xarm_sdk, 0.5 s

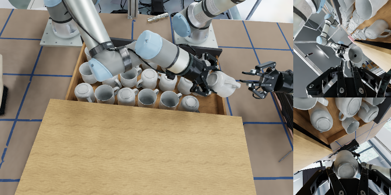R 501 311 250, 6 86 -51, -86 30 41, 73. L 492 403 274, -7 -99 8, 68 -11 -73, 26. Camera 878 14 795, -49 7 -87, 2 100 7
right.set_servo_cartesian([501.1, 310.9, 250.1, 140.6, 49.2, -141.3])
right.set_gripper_position(706)
left.set_servo_cartesian([491.8, 403.3, 274.1, -83.7, 43.0, -179.7])
left.set_gripper_position(255)

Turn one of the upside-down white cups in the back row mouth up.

right.set_servo_cartesian([501.5, 307.9, 257.7, 127.9, 60.4, -149.8])
right.set_gripper_position(320)
left.set_servo_cartesian([491.3, 397.6, 273.3, -77.1, 35.5, -176.4])
left.set_gripper_position(253)
